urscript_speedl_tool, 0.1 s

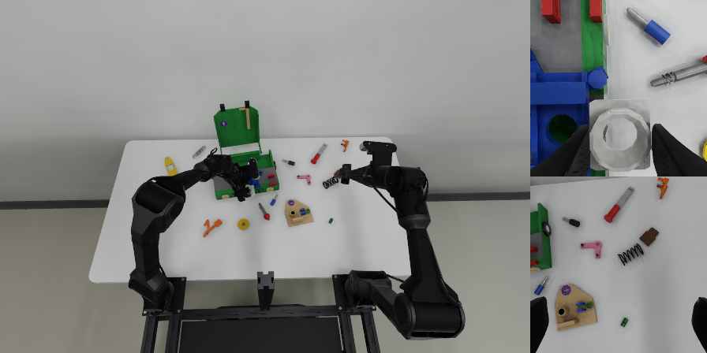R 277 683 406, -10 82 56, 99 12 0, 98. L -63 916 473, 33 94 7, 18 1 -98, 40. Camera 991, 1 87 50, 100 -1 0

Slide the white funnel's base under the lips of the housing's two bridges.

speedl(in_tool([0.000, 0.000, 0.000, 0.00, 0.00, 0.00]), a=5) # right
rq_move(0) # right
speedl(in_tool([-0.008, -0.022, -0.003, 0.00, 0.00, 0.00]), a=5) # left
rq_move(255) # left
